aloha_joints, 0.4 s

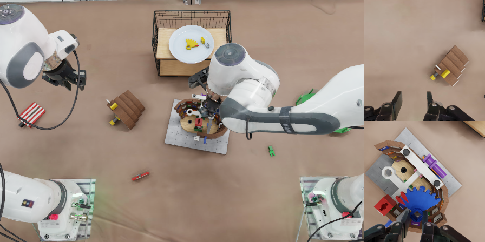R joints 48 3 9 -126 0 130 24, 284 -68 204, -1 -2 -100, 55 -83 1, 21. L joints -16 -30 -1 -149 -1 119 -16, 359 415 280, 0 1 -100, 1 -100 -1, 36. Camera -41 28 1065, 32 2 -95, -1 -100 -3
[-0.276, -0.531, -0.014, -2.595, -0.023, 2.074, -0.274, 0.44, 0.842, 0.059, 0.157, -2.194, 0.007, 2.260, 0.423, 0.25]

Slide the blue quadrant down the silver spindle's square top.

[-0.276, -0.531, -0.014, -2.595, -0.023, 2.074, -0.274, 0.43, 0.839, 0.086, 0.158, -2.199, 0.018, 2.295, 0.388, 0.01]
